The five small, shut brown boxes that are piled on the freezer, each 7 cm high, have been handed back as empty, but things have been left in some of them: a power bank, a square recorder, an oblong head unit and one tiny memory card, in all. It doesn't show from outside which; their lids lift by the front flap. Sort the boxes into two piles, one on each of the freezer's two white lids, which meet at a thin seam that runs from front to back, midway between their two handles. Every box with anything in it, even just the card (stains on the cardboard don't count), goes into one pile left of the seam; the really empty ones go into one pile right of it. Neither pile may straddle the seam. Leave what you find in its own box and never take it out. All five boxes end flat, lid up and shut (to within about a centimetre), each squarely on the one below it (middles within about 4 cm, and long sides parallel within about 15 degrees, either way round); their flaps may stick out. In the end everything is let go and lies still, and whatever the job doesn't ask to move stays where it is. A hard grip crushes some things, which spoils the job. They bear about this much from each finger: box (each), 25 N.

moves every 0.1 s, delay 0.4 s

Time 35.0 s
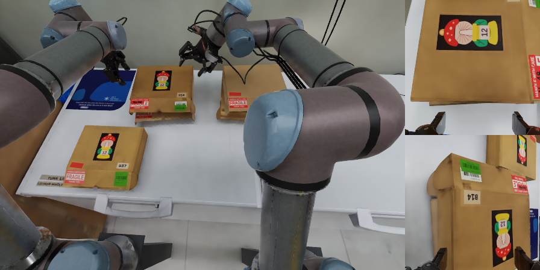C560 R481638409441581499419441500088 L415646407525597501502501400088

hold
hold
hold
hold
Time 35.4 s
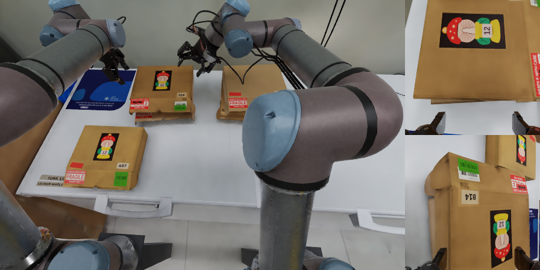C560 R480638409441581499419441500088 L414646408526597500502500400088

hold
R500511501 L501510500
R499523502 L502520501
R498539502 L503534501
R496553502500499500500 L504545502
R494552502 L507543501
R492548501 L509539501
R487535501 L513528500
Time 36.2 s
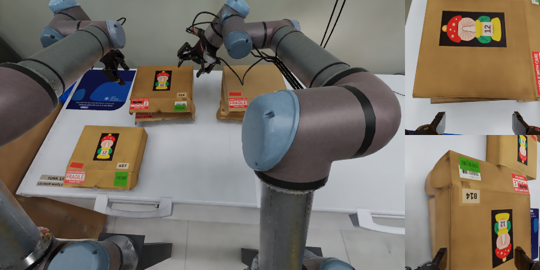C560 R480640409441581499419441499088 L413648408526597500502500400088

R483524500 L517519500
R485515499 L515512500
R489509499 L512507500
R493504500 L507504500
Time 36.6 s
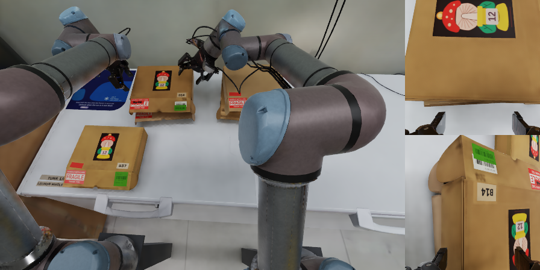C560 R479652410441581499419441499088 L415657408526597500502500400088

R496502500 L504502500
R497501500 L504502500
R498501499 L503501500
R498501499 L503501500
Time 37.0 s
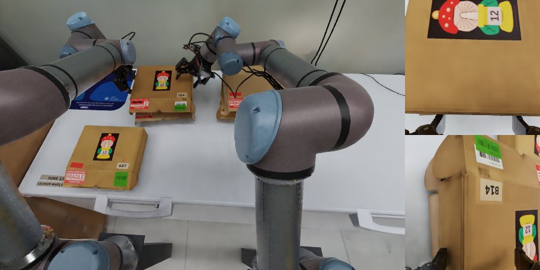C560 R476657410441581499419441499088 L418661408526597500502500400088

R498501499 L503501500
R498501499 L503501500
R498501499 L503501500
R498499499 L503500500
R498498499 L503499500
R498493498 L503494500
R498489498 L503489500
R498481498 L503481500
R497473499 L503473500
R497469499 L503469501
R497468499 L503468501
R497475499 L502475501
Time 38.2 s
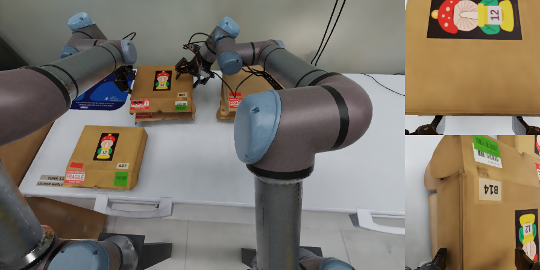C560 R476656410441581499419441499088 L418661408526597500502499400088

R497481499 L502482501
R497487499 L502488501
R497491499 L502492501
R497493499 L502494501
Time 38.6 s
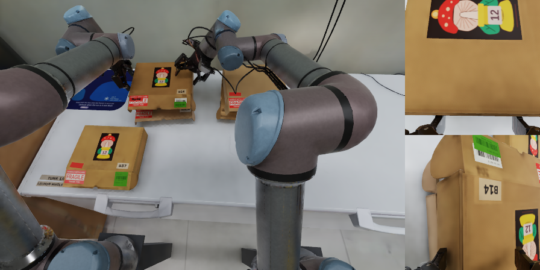C560 R476651410442581498419441499088 L418655408526597500502499400088

R497494499 L502495501
R497495499 L503495501
R497495499 L503495501
R487492485 L492492487
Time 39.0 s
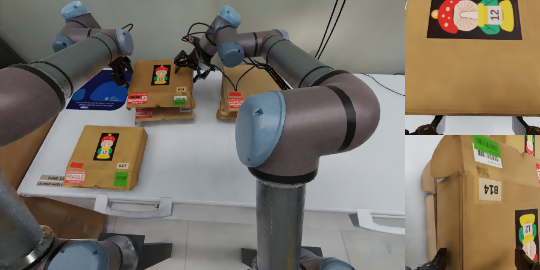C560 R476648410442581498419442499088 L418653408526597500502499400088

R477490471 L482490474
R465487453501501500500 L469487457
R455486440 L459486445501501500500
R449485432 L453486437501502500500
R445486426500501501500 L449486432
R444487424500502501500 L447488430
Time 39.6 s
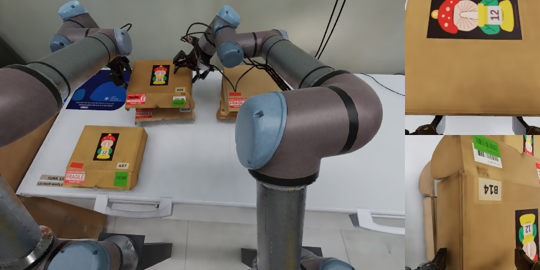C560 R474647407442581499419442499088 L416651406526597500502499400088

R443489422 L447490428500502499500
R443491422 L446493427
R443494421 L446495427500502499500
R443497421500501501500 L447498427
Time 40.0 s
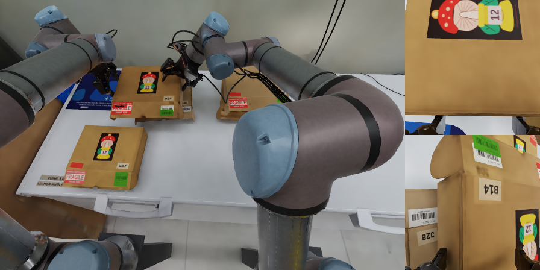C560 R463645392442581500419442500088 L405649391525597500501499400088

R443500422500502501500 L447501427500502499500
R444504422 L447505427500502500500
R444507422 L447509427500503500500
R445511423501502500500 L448513429
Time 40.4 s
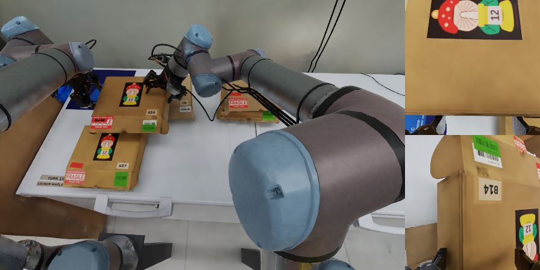C560 R450643374442581500419442501088 L392647374526597499500499400088

R445514424 L449516430
R453515435 L456517440
R460515445 L464517449
R471515459 L474517462
